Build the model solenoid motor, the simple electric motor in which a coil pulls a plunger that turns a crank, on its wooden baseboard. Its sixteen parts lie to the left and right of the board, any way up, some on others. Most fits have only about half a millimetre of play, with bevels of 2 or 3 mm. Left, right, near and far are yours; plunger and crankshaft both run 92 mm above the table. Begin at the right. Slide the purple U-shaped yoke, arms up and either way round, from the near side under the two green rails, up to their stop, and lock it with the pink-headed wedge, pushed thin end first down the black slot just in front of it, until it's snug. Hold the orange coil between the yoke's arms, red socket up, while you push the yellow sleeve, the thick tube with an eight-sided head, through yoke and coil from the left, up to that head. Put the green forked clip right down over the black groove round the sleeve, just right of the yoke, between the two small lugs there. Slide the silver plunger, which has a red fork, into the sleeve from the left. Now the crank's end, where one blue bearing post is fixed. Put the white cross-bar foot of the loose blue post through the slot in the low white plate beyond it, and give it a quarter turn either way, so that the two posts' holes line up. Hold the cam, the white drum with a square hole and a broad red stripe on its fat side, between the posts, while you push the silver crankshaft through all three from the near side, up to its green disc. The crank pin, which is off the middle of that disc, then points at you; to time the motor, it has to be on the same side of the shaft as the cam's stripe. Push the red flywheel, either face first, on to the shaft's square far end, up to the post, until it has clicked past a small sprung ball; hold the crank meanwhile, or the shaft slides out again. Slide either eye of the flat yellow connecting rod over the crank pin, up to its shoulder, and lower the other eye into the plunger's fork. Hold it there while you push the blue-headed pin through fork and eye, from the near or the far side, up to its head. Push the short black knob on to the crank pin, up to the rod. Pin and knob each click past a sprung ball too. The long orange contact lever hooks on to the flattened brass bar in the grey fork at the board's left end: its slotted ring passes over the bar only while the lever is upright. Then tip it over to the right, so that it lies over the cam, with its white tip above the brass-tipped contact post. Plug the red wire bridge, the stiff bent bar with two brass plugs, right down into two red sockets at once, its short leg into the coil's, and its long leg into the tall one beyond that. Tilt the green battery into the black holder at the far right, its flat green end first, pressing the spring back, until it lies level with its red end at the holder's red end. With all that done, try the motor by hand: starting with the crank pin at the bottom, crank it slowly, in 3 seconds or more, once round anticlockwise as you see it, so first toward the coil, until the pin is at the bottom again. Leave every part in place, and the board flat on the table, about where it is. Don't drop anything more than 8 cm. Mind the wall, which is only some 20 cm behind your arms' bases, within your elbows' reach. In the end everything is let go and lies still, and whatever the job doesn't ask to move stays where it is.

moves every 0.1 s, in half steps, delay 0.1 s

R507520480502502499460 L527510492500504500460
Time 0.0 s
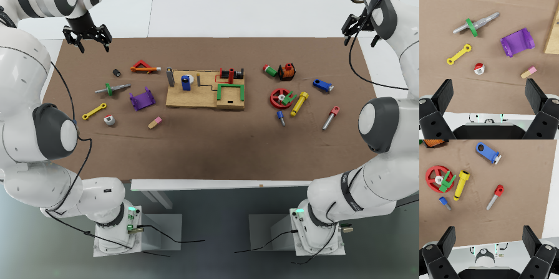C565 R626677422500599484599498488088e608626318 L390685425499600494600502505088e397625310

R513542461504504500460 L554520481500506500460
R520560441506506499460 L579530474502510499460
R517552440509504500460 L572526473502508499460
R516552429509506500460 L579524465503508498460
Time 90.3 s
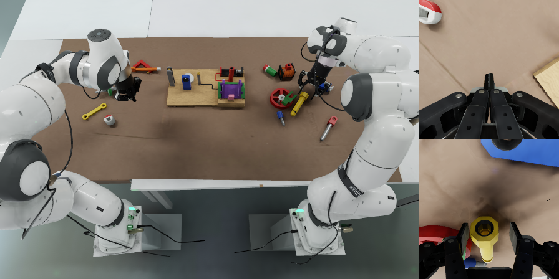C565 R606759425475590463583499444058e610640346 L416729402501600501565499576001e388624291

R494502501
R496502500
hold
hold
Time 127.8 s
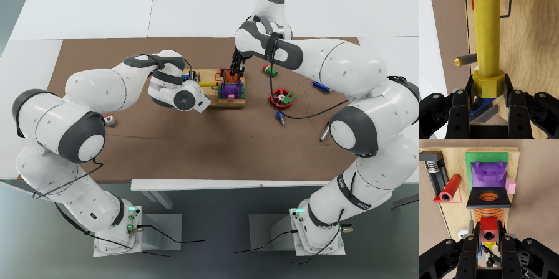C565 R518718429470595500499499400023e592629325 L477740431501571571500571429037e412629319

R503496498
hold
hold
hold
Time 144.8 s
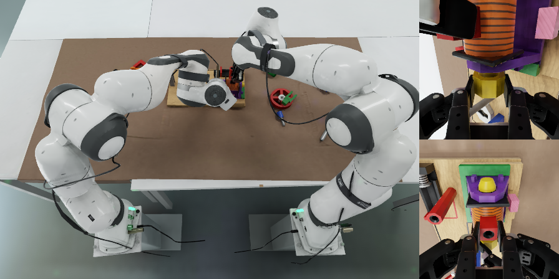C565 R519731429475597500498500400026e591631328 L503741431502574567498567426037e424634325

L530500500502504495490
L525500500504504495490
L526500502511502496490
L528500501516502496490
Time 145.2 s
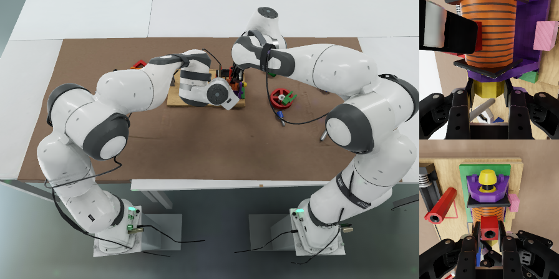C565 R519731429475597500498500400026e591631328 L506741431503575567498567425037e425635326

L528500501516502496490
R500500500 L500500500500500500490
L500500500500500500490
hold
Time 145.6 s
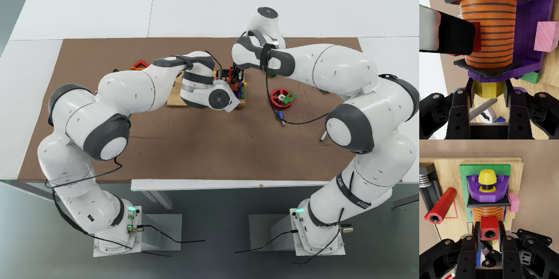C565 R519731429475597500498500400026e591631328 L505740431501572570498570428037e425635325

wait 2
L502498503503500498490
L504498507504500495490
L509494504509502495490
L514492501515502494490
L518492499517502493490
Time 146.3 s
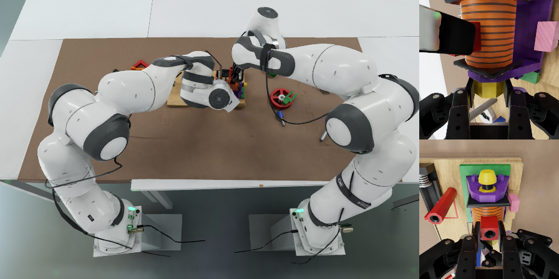C565 R519731429475597500498500400026e591631328 L505740431501571570498570429037e425635325

L520490498518502492490
L524492498518504492490
L526492497511504491490
L529492498501504490490
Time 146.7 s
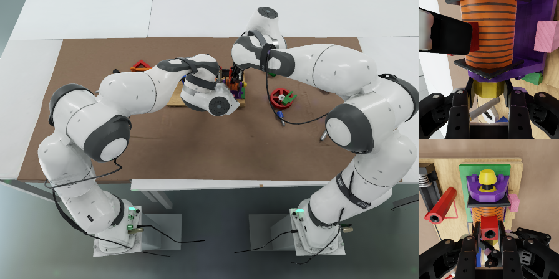C565 R519731429475597500498500400026e591631328 L505740431501566575497575434037e426635325

L532492496488504491490
L534494495476504490490
L534494495472506491490
L534494495472506491490
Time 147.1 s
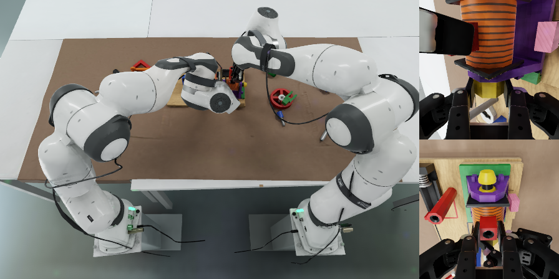C565 R519731429475597500498500400026e591631328 L505740431500571571498571429037e426635325

L533492498483506491490
L533492498494506490490
L533490498509506491490
L533490498519506489490
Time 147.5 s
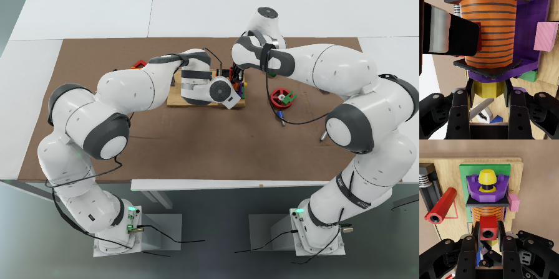C565 R519731429475597501498500400026e591631328 L505740431500577564498564423037e425635326

L533490498526506490490
L500500500500500500490
L500500500500500500490
hold
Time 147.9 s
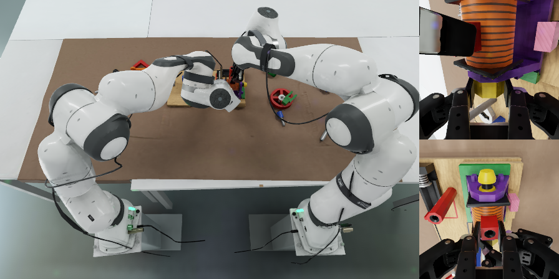C565 R519731429475597501498500400026e591631328 L506740431500572569498569428037e425635325

hold
hold
R500500500500500500515 L500500500502500499514
R500500500500500500515 L500500500502500499508
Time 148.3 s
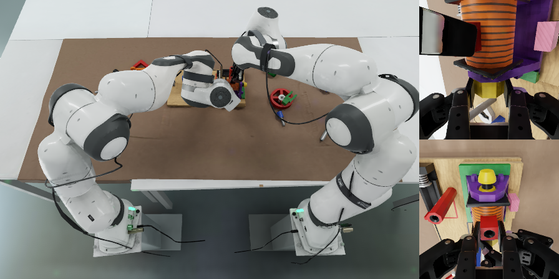C565 R519731429475597501498500400027e591631328 L506740431500573568498568427037e425635325

R500500500500500500514 L500500500502500499508
hold
L501506497
L497504499
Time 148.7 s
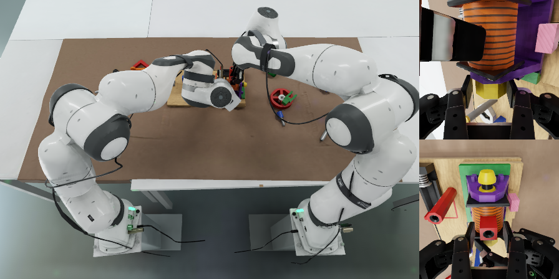C565 R519731429475597501498500400041e591631328 L506740431500573569497569427045e426635325

L496504500
L496504500
L496504500
L496504500
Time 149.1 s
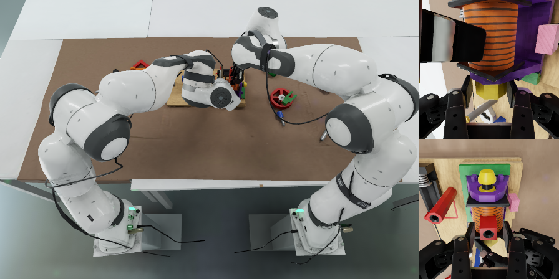C565 R519731429475597501498500400041e591631328 L506740431500572569498569428045e426635325

L495504498
L495504498
L495504498
L495504498
L495504498
L495504498
L495504498
L495504498
L495504498
L495488482
L495472466
L487452448496494497500
L478434428493488495500
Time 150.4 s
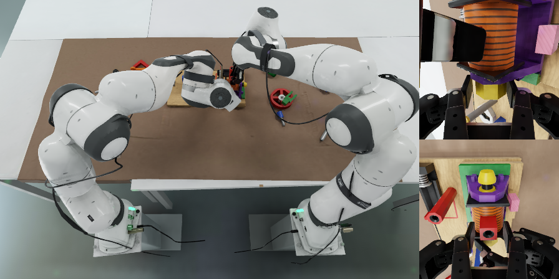C565 R519731429475597501498500400041e591631328 L506740430501572569498569428045e425635325

L455428424488474491500
L436428430486464487500
L416438439483456486500
L405448445481454483500
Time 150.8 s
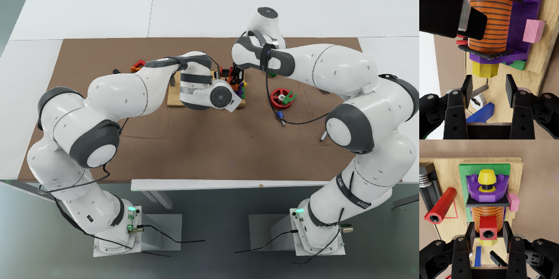C565 R519731429475597501498500400041e591631328 L503734423497576565511565425045e421631319

L397460447481454483500
L392464450480454481500
L414470461485466485500
R504480500 L413470464485466485500
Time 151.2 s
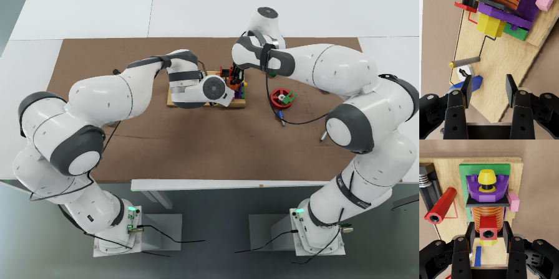C565 R519731429475597501498500400041e591631328 L490731418490582557533557424045e414628314

R509462500 L410472461485464485500
R512456500 L421474464486470487500
R528438493499494498500 L413474464486470487500
R544426489500490496500 L407476460485466485500
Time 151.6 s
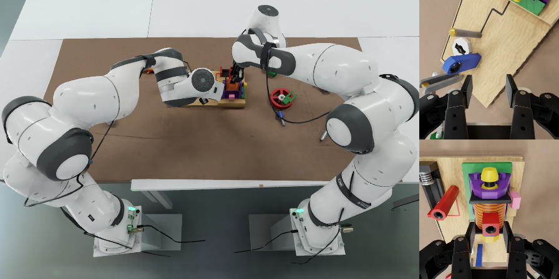C565 R519728429474597501498500400041e591631327 L479731416486586550548550428045e409626310

R548428487500488496500 L415476463486470487500
R571440483502476492505 L411476463485470485500
R589458478505466488505 L408476462485468485500
R593472478507464487500 L415478463485470485500
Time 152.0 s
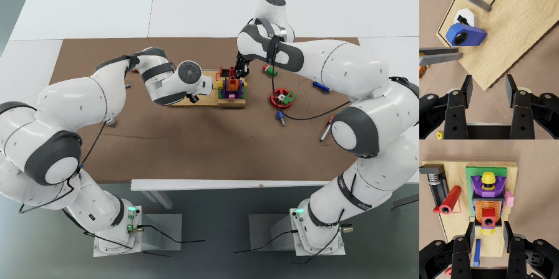C565 R524720428475597500502500400044e593629324 L467731414484589542562542434045e403625307

R603488475506464485500 L417478462487470484500
R610498468506462485500 L420478462487472484500
R617504464506462485500 L420478462487470484500
R593502469505470488500 L442478466489478488500
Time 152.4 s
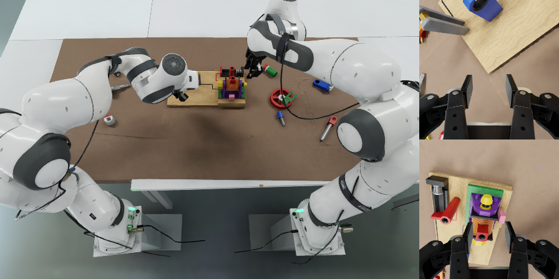C565 R536718427480598498518502402046e596627321 L455731412483593534574534442045e398624303

R593506466505472488500 L442478466489478488500
R595512465506470485500 L442480466488478486500
R605518462506466485500 L435480465487474484500
R587512467505472488500 L448480469490480487500
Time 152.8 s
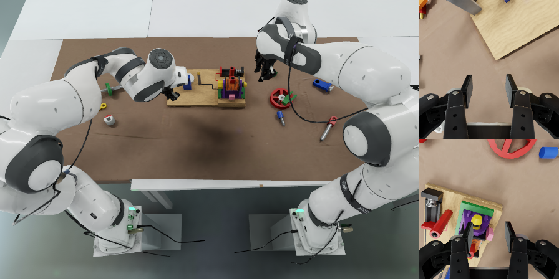C565 R547721425484599497530502405046e598626317 L445731410484595527582528451045e395624301

R590516468505472488500 L448478467489480485500
R594520471507470487500 L447478466489478485500
R600528470508466486500 L441480464487474484500
R582522475508474489500 L455478468489480485500
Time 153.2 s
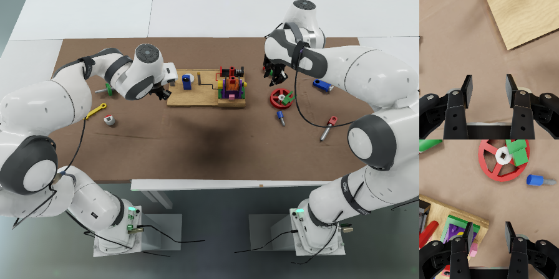C565 R558725422488599496541501409046e600625314 L437732409485597521589522460045e392623299

R581526473508472489500 L455478468489478484500
R584532474508468489500 L452478467488474482500
R582532475508468489500 L452478467488474482500
R582538475508468489500 L448478469487470480500e480502461
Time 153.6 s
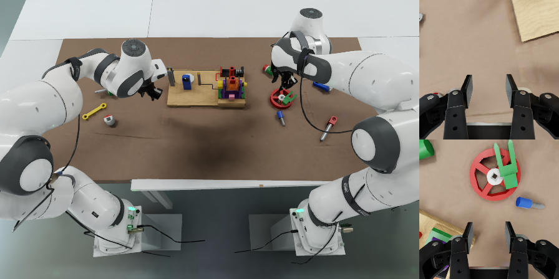C565 R568730419492600497552501415046e601625312 L428732408488598514594516471045e389624297

R573536475508468489500 L453478469487470480500e483502461
R562530479508470489500 L460478470488472482500
R549528482506476490500 L467476470488474482500
R540522485507480492500 L477474471489474481500
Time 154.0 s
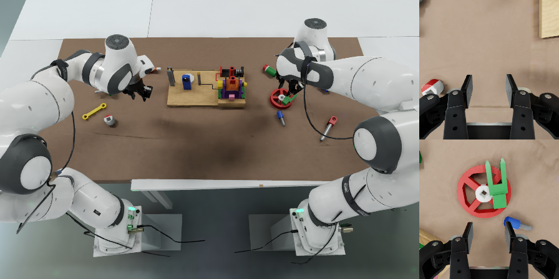C565 R576738418496600498562501421046e602624311 L419733406492599507599509486045e388624296

R533518486505484493500 L484472475490476483500
R531514490505484493500 L488470479491480484500
R527512492503488494500 L499468482495488487500
R526512493504490495500 L506468485496494489500
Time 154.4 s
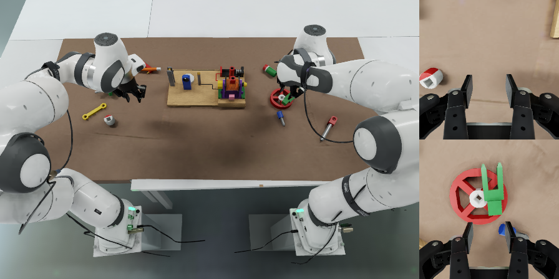C565 R578741417498600499565501424046e602624311 L414734404496600502600504497045e388624295

R522512495503490496500 L512466489499498489500
R523514496503492496500 L514466488500500491500
R521512497502492495500 L515466489500500491500
R521508500502492495500 L515466489500500491500
